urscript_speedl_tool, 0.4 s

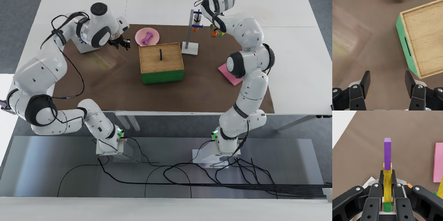R 364 944 1023, 25 96 15, 57 -2 -82, 13. L -255 878 737, 5 97 23, 98 -1 -19, 58. Camera 1193, 1 93 36, 100 -1 0

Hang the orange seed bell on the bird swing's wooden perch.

speedl(in_tool([0.000, 0.029, 0.000, 0.00, 0.00, 0.00]), a=5) # right
rq_move(254) # right
speedl(in_tool([0.000, 0.000, 0.000, 0.00, 0.00, 0.00]), a=5) # left
rq_move(89) # left
